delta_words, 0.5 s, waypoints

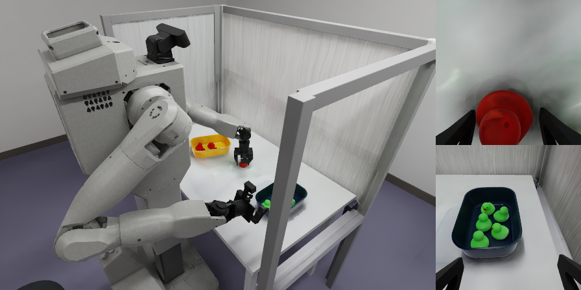R 161 780 729, 77 34 54, 58 -2 -81, 89. L 145 952 1201, -1 100 1, -100 -1 2, 60. Camera 966, 0 56 83, 100 0 0

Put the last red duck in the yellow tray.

R right 0 tipaway 0 L right 2 near 4 cw 1 close 9
